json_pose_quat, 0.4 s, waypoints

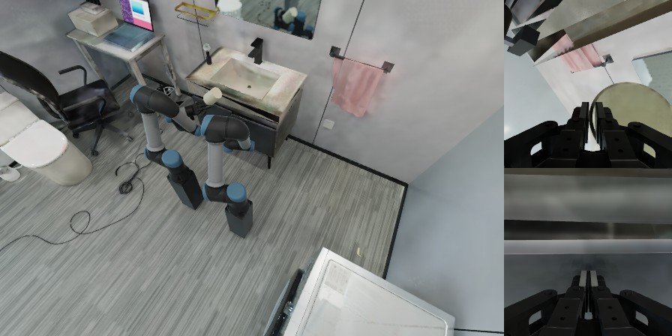R 563 37 307, 82 2 -58, 3 -100 1, 1. L 412 221 537, 68 -72 14, 58 65 49, 7. Camera -499 -637 1674, 46 26 -85, 49 -87 0
{"right": {"position": [0.563, 0.037, 0.307], "rotation": [0.004, -0.888, -0.015, -0.460], "gripper": 0.001}, "left": {"position": [0.412, 0.221, 0.537], "rotation": [0.747, 0.405, 0.516, -0.107], "gripper": 0.007}}

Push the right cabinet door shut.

{"right": {"position": [0.572, 0.038, 0.307], "rotation": [0.001, -0.888, -0.011, -0.460], "gripper": 0.000}, "left": {"position": [0.412, 0.221, 0.536], "rotation": [0.747, 0.405, 0.517, -0.107], "gripper": 0.000}}
